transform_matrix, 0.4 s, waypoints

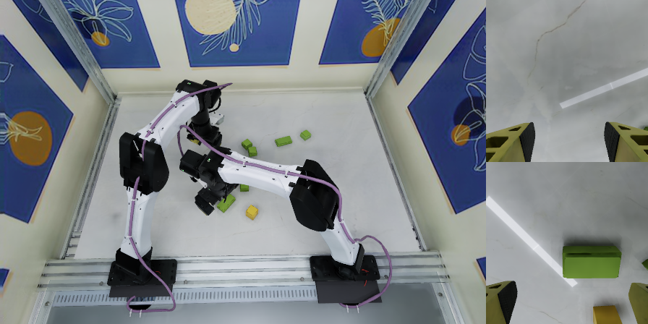R 211 78 76, 6 7 -100, 74 -67 0, 82. L 401 123 107, -2 0 -100, -43 -90 1, 50. Camera -112 -6 851, 51 0 -86, -2 -100 -1
right matrix: 0.667 0.742 0.061 0.211 0.739 -0.670 0.070 0.078 0.093 -0.002 -0.996 0.076; gripper: 0.082
left matrix: 0.902 -0.430 -0.017 0.401 -0.431 -0.903 -0.001 0.123 -0.015 0.008 -1.000 0.107; gripper: 0.050

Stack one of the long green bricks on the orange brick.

right matrix: 0.666 0.746 0.017 0.200 0.745 -0.666 0.020 0.070 0.026 -0.001 -1.000 0.065
left matrix: 0.906 -0.424 -0.006 0.402 -0.424 -0.906 0.007 0.124 -0.009 -0.004 -1.000 0.109
